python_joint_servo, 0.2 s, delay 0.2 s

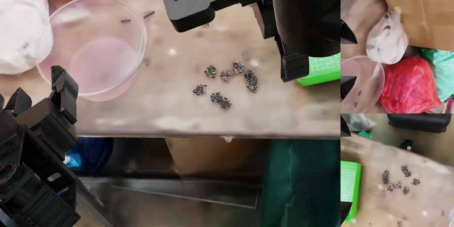R joints -89 -24 94 -90 -4 54 85, 499 -80 112, -7 -1 -100, 98 18 -7, 94. L joints -1 13 2 -132 65 56 61, 499 243 113, 82 14 -56, 32 -92 23, 53. Camera 145 -19 860, 36 11 -93, -10 -98 -15
right.servo_j([-1.561, -0.419, 1.637, -1.565, -0.063, 0.946, 1.478])
right.gripper.move(0.094)
left.servo_j([-0.015, 0.225, 0.038, -2.311, 1.142, 0.969, 1.065])
left.gripper.move(0.053)

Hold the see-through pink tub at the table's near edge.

right.servo_j([-1.504, -0.330, 1.638, -1.457, -0.071, 0.986, 1.444])
left.servo_j([-0.047, 0.274, -0.020, -2.194, 1.088, 0.864, 0.987])
left.gripper.move(0.041)
